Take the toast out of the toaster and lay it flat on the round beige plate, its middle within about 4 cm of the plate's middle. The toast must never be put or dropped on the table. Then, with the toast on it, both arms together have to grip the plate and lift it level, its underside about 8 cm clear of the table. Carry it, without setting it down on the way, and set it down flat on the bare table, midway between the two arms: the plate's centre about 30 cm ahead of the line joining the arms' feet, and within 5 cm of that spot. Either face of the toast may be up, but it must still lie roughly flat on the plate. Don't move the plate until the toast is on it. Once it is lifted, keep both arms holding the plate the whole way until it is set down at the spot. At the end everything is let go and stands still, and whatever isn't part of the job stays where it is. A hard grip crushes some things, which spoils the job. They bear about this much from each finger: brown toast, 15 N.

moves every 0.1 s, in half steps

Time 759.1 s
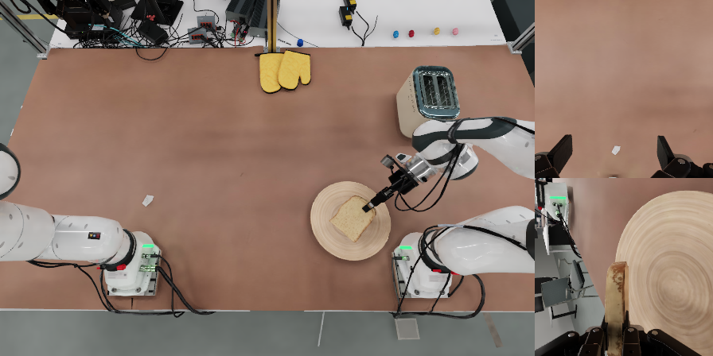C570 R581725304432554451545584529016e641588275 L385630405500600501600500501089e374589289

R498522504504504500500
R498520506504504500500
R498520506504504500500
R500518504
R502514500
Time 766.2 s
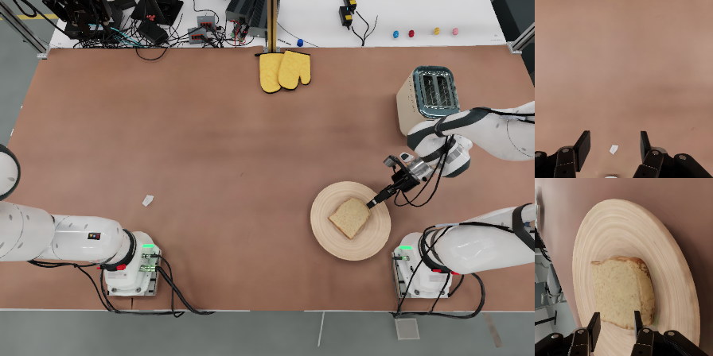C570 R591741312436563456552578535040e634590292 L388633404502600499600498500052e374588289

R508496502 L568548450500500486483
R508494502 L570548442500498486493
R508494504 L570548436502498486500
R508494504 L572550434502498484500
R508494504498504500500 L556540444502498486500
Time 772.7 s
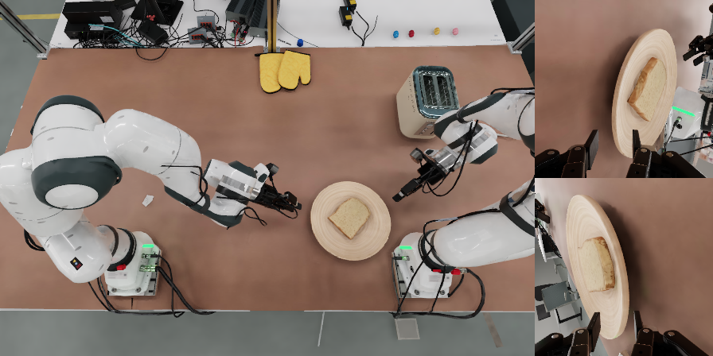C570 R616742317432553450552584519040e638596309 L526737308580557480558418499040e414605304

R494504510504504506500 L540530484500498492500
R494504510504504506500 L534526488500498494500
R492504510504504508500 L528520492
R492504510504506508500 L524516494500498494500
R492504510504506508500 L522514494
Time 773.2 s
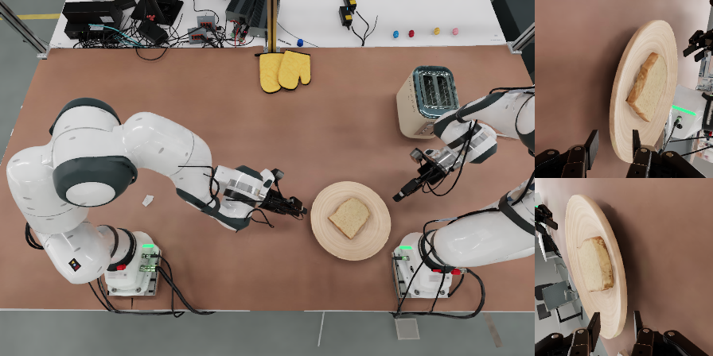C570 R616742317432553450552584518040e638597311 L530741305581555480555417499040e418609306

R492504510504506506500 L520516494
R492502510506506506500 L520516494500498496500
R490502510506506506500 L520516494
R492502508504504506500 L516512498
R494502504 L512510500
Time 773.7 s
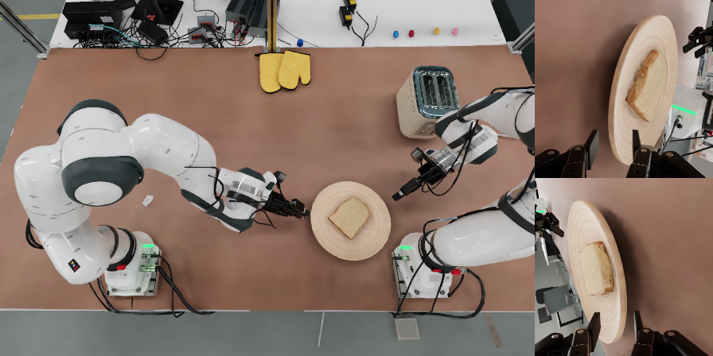C570 R615742319429552452550585518040e639597311 L532742304582554479555416499040e420610307

R496502500 L508506502
L506504502
L506504502
L506504502
L504504500
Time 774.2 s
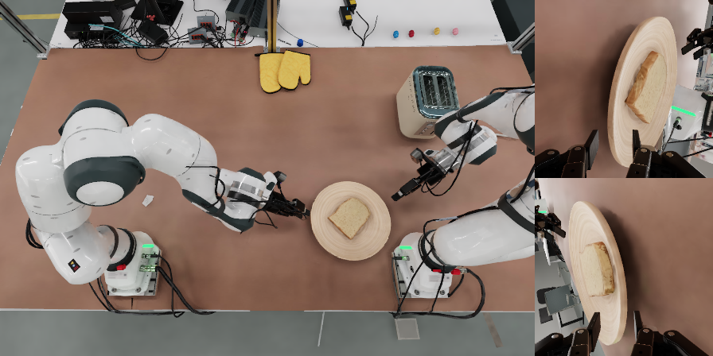C570 R615743319429552452549585519040e639598312 L533743304582553480554416499040e421611307

L504504500
hold
hold
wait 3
R490506494 L506506496
R480512488 L516512492
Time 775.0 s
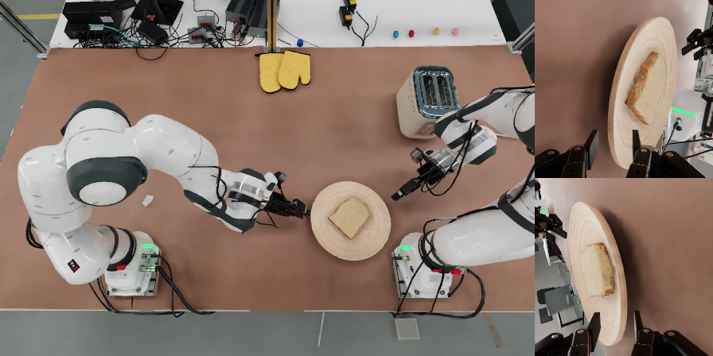C570 R615743319429552452549585519040e639598312 L534743304583553480554416499040e421612307

R466522480 L528522490
R460528472 L534528488
R468528470 L528526492
R474530468 L528526494
R478528472 L524522498
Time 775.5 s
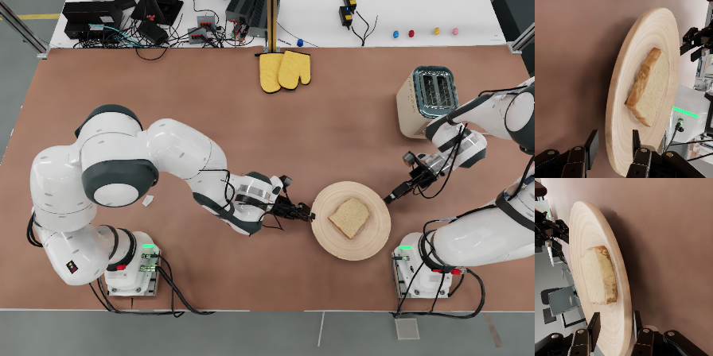C570 R608746316428550452548586517040e636599315 L539747302583552480553415500040e426616307

R480526474 L522518500
R486520476504498496500 L518514500
R488518478504498496500 L514514500
R488518480504498496500 L512512498
R488518480502498494500 L512514498
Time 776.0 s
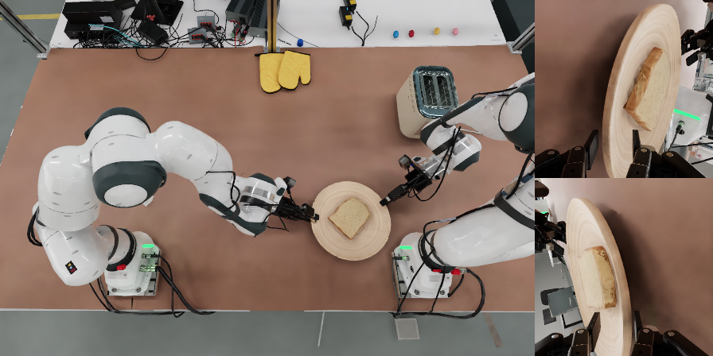C570 R605748315427550452548586517040e635601317 L542749301584551480552415500040e428619308

R488520478502498494500 L512514498
R490518476502498494500 L512512500
R494516478502498496500 L506510500
R498512482504498496500 L502508502
R500510486504498496500 L500506502
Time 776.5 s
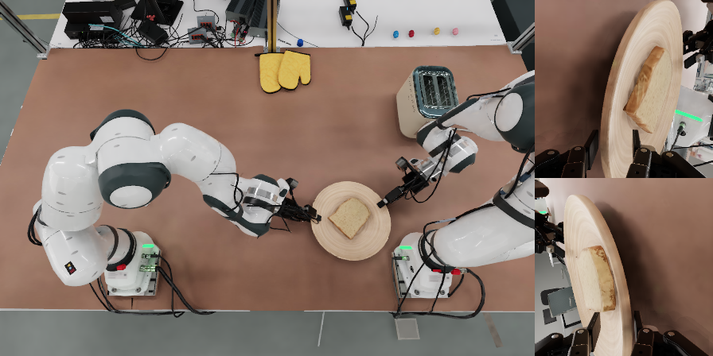C570 R603749313428550452548586517040e634601318 L544750301584551480552415500040e430620308

R502510488504498494500 L498504502
R502508488504498494460 L498504502502500504460
R502508486502498494460 L498502500500500502460
R500504488502498496462 L498502500500500502461
R498500490502498498479 L500500500500500500477
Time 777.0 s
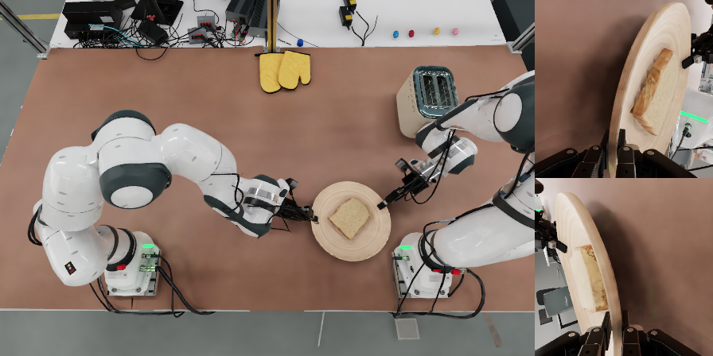C570 R604751312429551452549585518015e634601318 L543751301582553480554416499012e430621308

R496498494502500500485 L504492500500500498488
R498496496500500500485 L506490502500500498488
R498496496500500500485 L506490502500500498488
R498496496 L506490502
R498496498 L506490502
R498496498 L506490504
R498496498 L506490504
R498496498 L506490504
R498496498 L506490504
R498496500 L506490504
R498496500 L506490504
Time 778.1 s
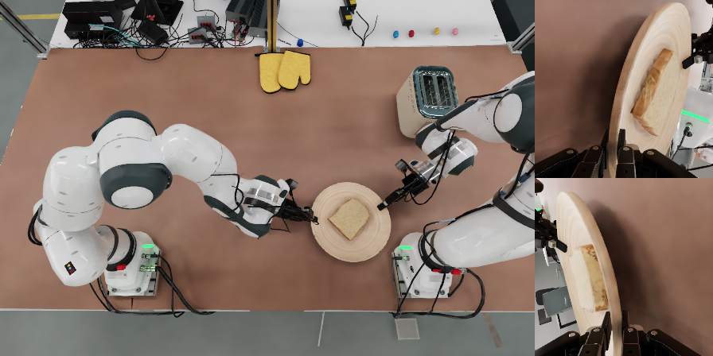C570 R604751312429552452549585519015e634601318 L543752301582553480554416499012e430621308

R498496500 L506490504
R498496500 L506490504
R496496500 L504490504
R496496500 L504490504
R496496500 L504490504
R496496500 L504490504
R496496500 L504490504
R496496500 L504490504
R496496500 L504490504
R498486500 L502478502498500500490
R500474500 L500468500498500502490
R500446500 L500440500
R500422498 L500416500
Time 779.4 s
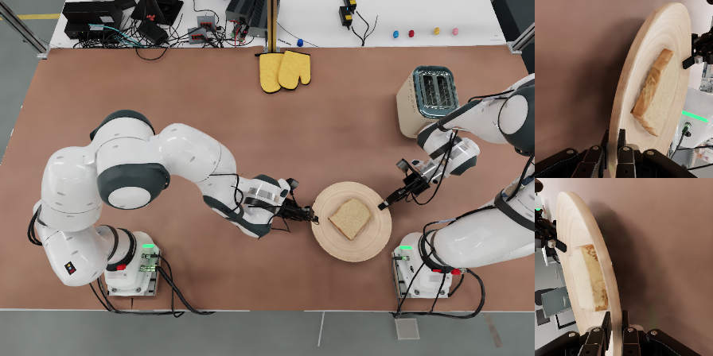C570 R604749312429552453549585520015e635599314 L544749301582554480555417498012e429619307

R498400498 L498396500
R496388498 L494384500
R492394496 L492394500
R492406496 L490406498
R492434494 L492436498
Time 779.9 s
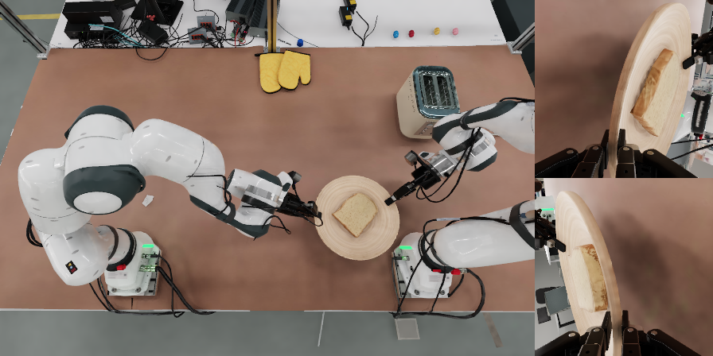C570 R604733312429553453549585521015e640591295 L544733301581555481556417498012e423611303

R496460492494502500490 L496460498
R498478492492502500490 L498478496
R502486494492502500490 L502486498494502498490
R502488496492502500490 L504488498494502498490
R502488498492502500490 L504488500
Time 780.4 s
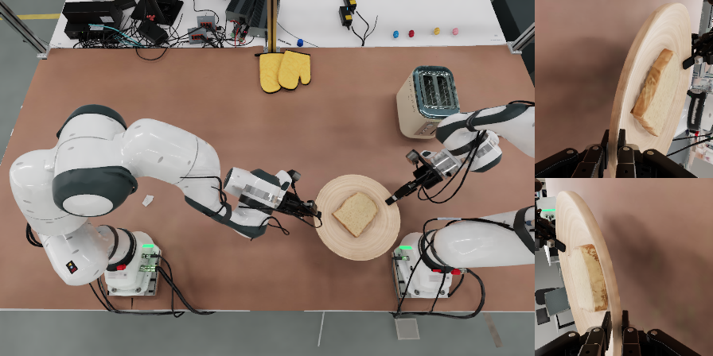C570 R604731312429553454549585521015e641589289 L543731301581555481556417497012e421608302

R502488498492502500490 L504488500
R502488498492502500490 L504488500
R502488498492502500490 L504488500
R502488498492502500490 L504488500
R502488498492502500490 L504488500
R502488498492502500490 L504488500
R502488498492502500490 L504488500
R502488498492502500490 L504488500
R490488506492502500490 L492488508
R478488514492502500490 L480488516
R456488530492502500490 L458488530
R436488544492500500490 L436488542494500498490
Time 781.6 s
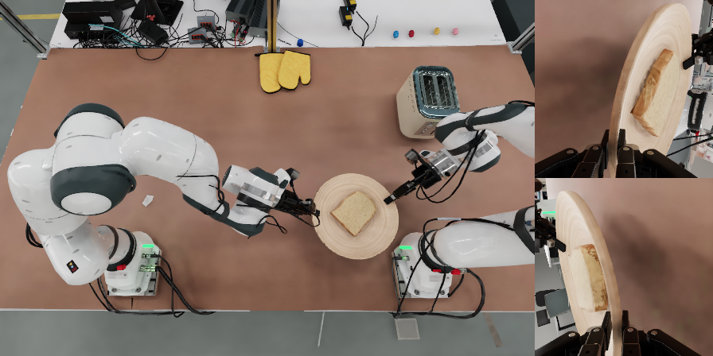C570 R601731313428553455549584521015e640589289 L541731303581555480556417497012e419608302

R418488557490500500490 L420486553494500498490
R408488561490498500490 L410486557492498498490
R422492551488498502490 L424486544492498498490
R422496551488498502490 L424488542490498500490
R420500553486498502490 L422490545490498500490
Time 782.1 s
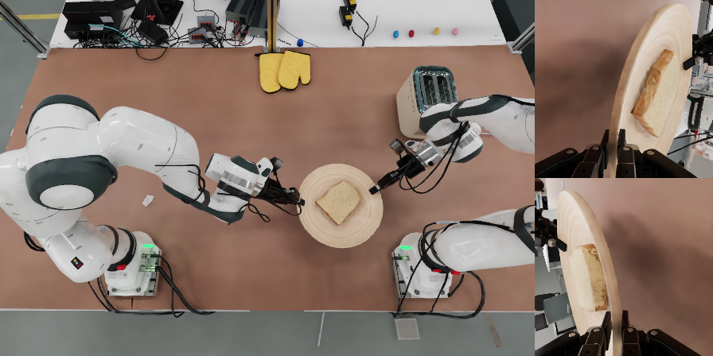C570 R589729322428554456550584522015e637590291 L528730312582554480555416496012e411603303

R428504548486498502490 L432492538490498502490
R422504555486496502490 L424492542492496502490
R416506559486496502490 L418492547492496502490
R424506550486496502490 L426492538492496502490
R418506555486498502490 L420492543492498502490
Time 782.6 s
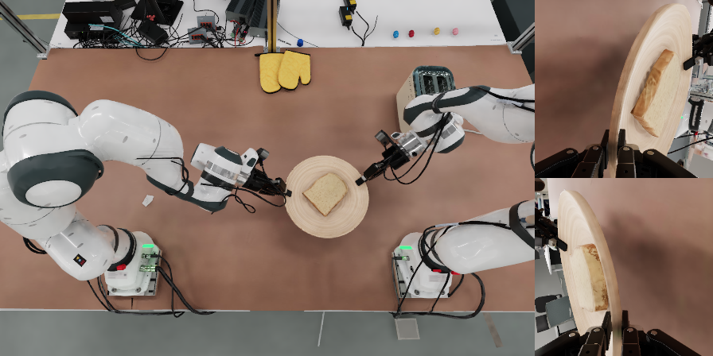C570 R577728330428554456550584521015e632591296 L517730321582554480554416496012e405600303

R412506557486498502490 L416492547492498502490
R422506551486498502490 L424492538492498502490
R416506555488496502490 L420492541490496502490
R410508557488496500490 L414494543490496502490
R420510551488496502490 L424494536490496502490
